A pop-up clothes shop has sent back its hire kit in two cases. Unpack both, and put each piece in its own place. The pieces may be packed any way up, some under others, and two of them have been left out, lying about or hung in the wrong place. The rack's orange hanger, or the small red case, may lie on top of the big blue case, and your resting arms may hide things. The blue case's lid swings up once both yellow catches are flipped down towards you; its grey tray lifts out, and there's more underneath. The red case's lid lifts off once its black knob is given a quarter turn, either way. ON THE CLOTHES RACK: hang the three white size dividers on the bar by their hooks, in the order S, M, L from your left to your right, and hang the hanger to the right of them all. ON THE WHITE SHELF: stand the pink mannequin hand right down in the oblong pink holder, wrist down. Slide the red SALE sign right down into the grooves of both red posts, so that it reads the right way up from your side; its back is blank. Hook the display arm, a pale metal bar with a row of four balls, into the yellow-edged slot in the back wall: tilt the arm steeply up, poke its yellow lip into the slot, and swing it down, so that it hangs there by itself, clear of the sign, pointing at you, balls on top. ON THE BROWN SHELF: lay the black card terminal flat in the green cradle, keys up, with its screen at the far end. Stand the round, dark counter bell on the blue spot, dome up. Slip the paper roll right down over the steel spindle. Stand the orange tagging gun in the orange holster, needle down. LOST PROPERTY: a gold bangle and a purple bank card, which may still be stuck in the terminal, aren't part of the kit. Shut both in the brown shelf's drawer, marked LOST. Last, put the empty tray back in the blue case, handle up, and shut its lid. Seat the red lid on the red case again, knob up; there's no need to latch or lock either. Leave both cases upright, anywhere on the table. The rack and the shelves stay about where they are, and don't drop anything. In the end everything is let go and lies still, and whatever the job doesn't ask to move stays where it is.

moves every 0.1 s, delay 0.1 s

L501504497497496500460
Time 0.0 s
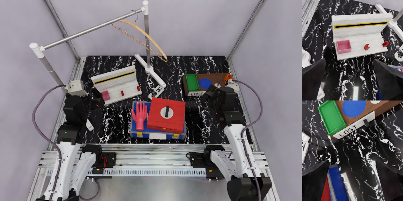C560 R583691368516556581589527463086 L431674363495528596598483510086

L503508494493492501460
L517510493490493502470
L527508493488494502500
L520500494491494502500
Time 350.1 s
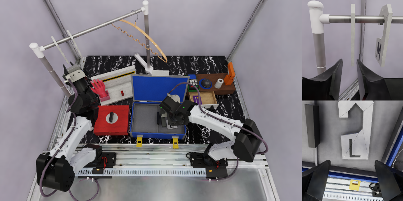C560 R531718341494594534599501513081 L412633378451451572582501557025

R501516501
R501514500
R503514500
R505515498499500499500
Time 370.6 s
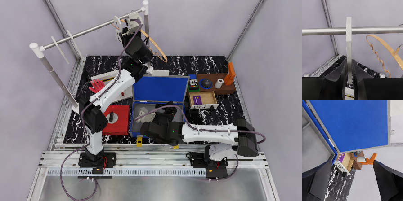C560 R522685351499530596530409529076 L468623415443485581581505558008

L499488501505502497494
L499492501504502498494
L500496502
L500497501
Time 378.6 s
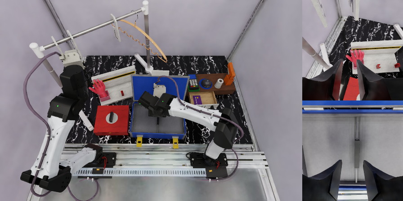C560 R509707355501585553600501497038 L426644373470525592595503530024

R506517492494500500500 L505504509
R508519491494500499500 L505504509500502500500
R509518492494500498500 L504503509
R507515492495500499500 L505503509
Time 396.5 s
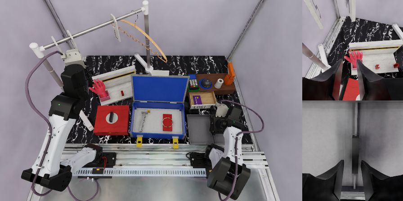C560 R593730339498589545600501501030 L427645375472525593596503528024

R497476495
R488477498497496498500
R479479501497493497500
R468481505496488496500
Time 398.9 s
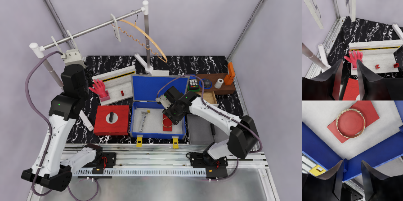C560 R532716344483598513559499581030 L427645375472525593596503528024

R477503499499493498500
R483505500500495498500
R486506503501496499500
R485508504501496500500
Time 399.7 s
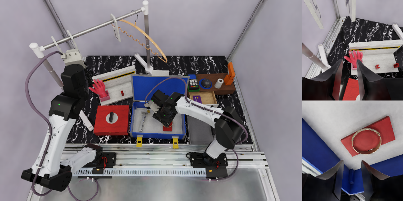C560 R523722343486599508551500586030 L427645375472525593596503528024

R495503503501499500500
R497505502
R499508501500499499500
R500506500
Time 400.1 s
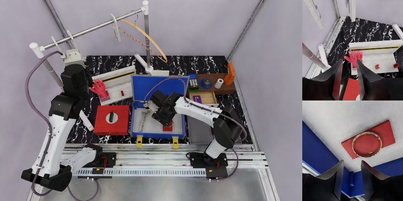C560 R522723343485598509551500586030 L427645375472525593596503528024

R500505499
R502505499
R502505498
R502505498
R502505498
R503505498
R503504499
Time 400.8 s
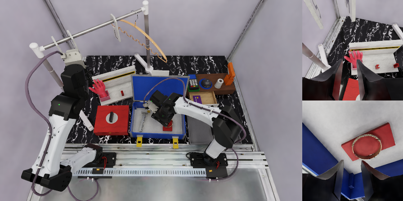C560 R522723343485598509550500586030 L427645375472525593596503528024

R502502499
hold
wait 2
R498505502501499501500
R496511504
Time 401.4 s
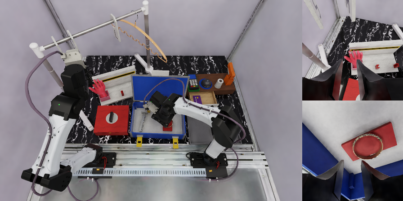C560 R522724343485599508550500587030 L427645375472525593596503528024

R496514504
R496515503
R497513503
R497511503
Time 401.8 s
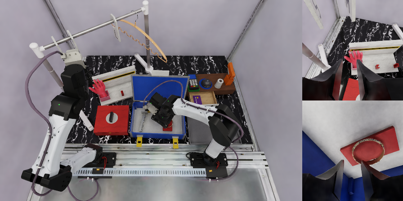C560 R522728343486599508549500587030 L427645375472525593596503528024

R497507503
R497507503
R497507502
R498507502
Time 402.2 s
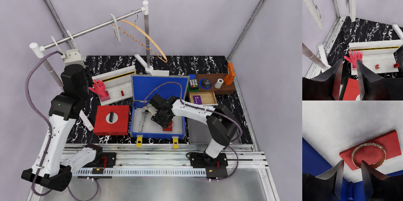C560 R521731344485598509549500587030 L427645375472525593596503528024

R500508500
R501508499500500500500
R501507499
R500504500
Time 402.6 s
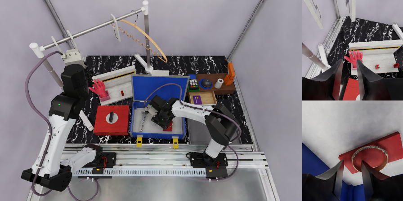C560 R522734343485599508549500587030 L427645375472525593596503528024

R499501501
hold
hold
hold
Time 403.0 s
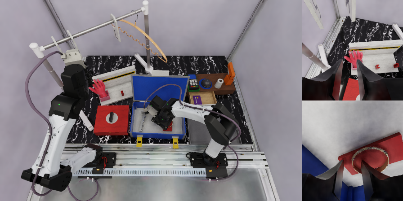C560 R522735343485599508549500587030 L427645375472525593596503528024

R499500500500500499469
R500500500500501499469
R500500500500501499481
R500499501500501500495
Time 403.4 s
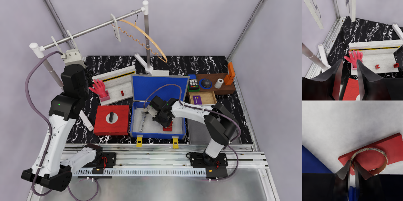C560 R522735343485599509549500587005 L427645375472525593596503528024

R500499501500501500495
R500499500500501500495
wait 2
R501499499499500499495
R503499498
R504492497498501498495
R505485497498501498495
R501480499499500499495
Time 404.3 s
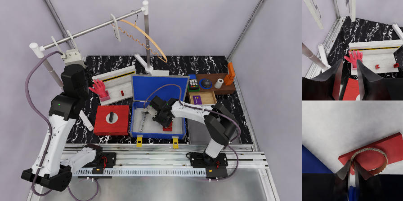C560 R522734343487599508549500587005 L427645375472525593596503528024

R496477504501500502495
R495481504502501503495
R497485503502501503495
R499489502
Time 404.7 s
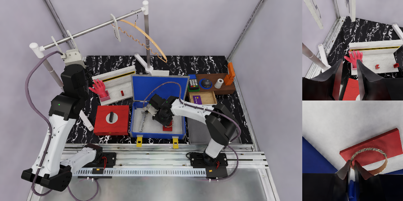C560 R522731343488599507549500587005 L427645375472525593596503528024

R498489502502500502495
R497489503502501503495
R497489503502501503495
R497489503502500503495
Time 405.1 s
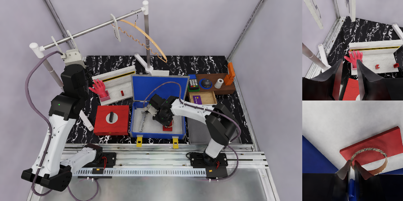C560 R523731343488599506549500587005 L427645375472525593596503528024

R497491503502500503495
R498494502
hold
hold
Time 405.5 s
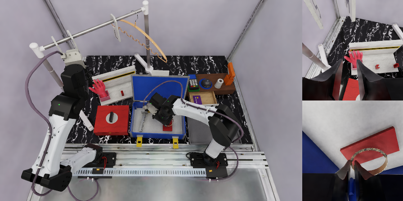C560 R522728343486599508549500587005 L427645375472525593596503528024

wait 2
R503494497501499501495
R506487495503499503495
R513472489506498506495
R519461484508497509495
R533457480509497509495
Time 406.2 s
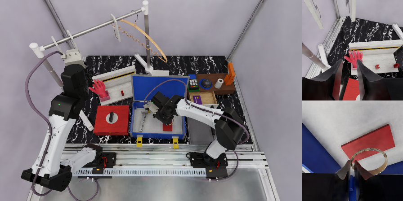C560 R523719343478596515549498587005 L427645375472525593596503528024

R542457480508498509495
R548471485505501505495
R550484491502503502495
R545498494498503499495
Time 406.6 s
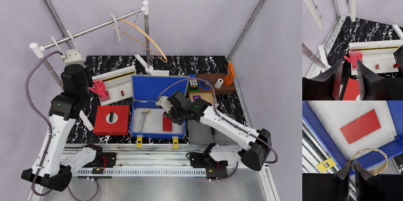C560 R535702340466589529553493585005 L427645375472525593596503528024

R544509498495504496495
R543513501494506495495
R542515504494506495495
R542518505493507495495
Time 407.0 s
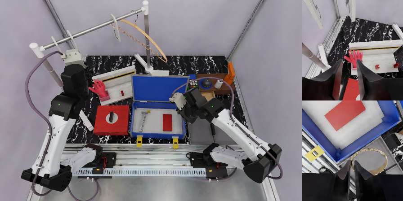C560 R549701342471590532562492578005 L427645375472525593596503528024

R541519507493507495495
R540520507493507495495
R540520508493507496495
R540521509493508496495
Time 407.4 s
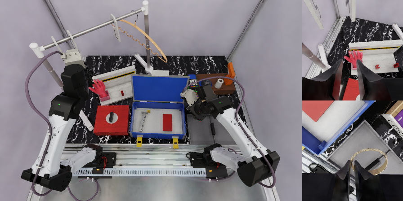C560 R563703346480592533573491568005 L427645375472525593596503528024

R541522510492508496495
R526520505492504497495
R525520509492503497495
R526519513493504498495
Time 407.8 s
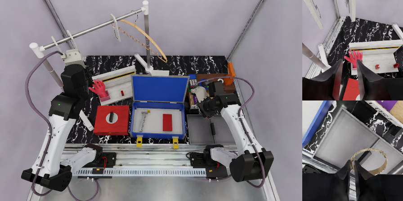C560 R574706349487594531580491559005 L427645375472525593596503528024

R534519519493508497495
R534516530493508498495
R529512539494506498495
R524509543496504498495
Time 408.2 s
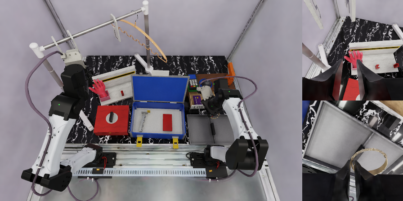C560 R584711355492597523586496550005 L427645375472525593596503528024

R517510545496501498495
R510509545496498498495
R505508545496497499495
R501508545496495499495
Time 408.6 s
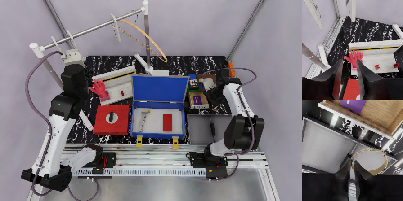C560 R588712367493598519588497548005 L427645375472525593596503528024

R498508540496495500495
R495508536496494500495
R494509523496494500495
R495513516496495500495
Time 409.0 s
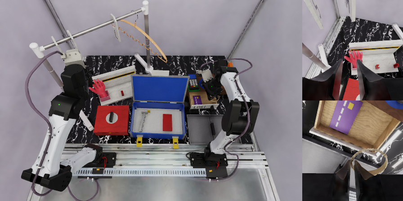C560 R588712382493598519586497550005 L427645375472525593596503528024

R496516511496495500495
R497518512497496500495
R497518513497496500495
R496516513498496500495
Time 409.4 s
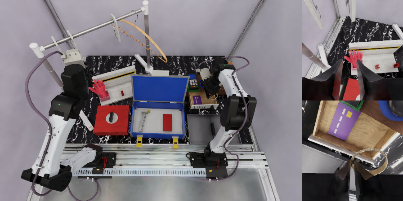C560 R587715384492598516586498552005 L427645375472525593596503528024

R497513513500496500495
R497514509499496500495
R498515505499497500495
R497518503498497500495
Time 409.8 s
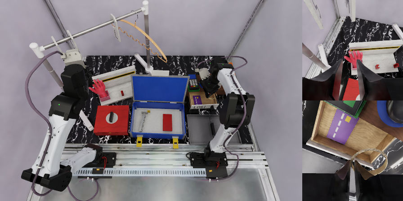C560 R587716386492598516585498552005 L427645375472525593596503528024

R497519502497497500495
R497518500497497500495
R498518499496497500495
R498517498496497500495
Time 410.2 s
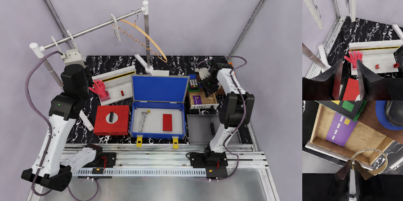C560 R587716387492598517585497552005 L427645375472525593596503528024

R498517498496497500495
R498517498496497500495
R498515498496497500495
R498510497497498500495
